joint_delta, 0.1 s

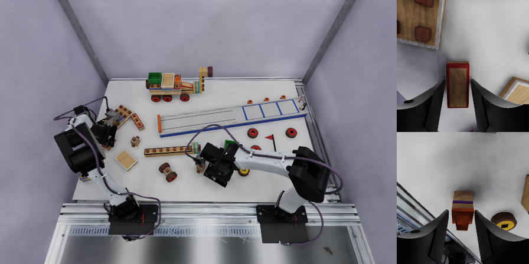R joints 60 92 57 -46 0 -3, 134 -71 45, 8 15 -99, 89 -45 0, 41. L joints 31 111 73 -42 16 53, 329 479 18, 31 -15 -94, -39 -92 2, 41. Camera -173 15 960, 51 2 -86, 1 -100 -2

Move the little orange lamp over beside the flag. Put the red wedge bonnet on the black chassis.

R500501500500500499459 L500500500501500500459
